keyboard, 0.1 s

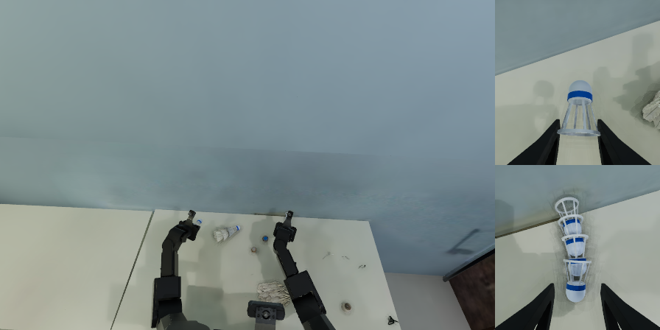R 216 1201 657, 24 77 59, 93 0 -37, 45. L -253 1189 662, 30 70 65, 91 1 -42, 35. Camera 1257, 1 73 68, 100 -1 0

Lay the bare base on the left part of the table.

L> x11
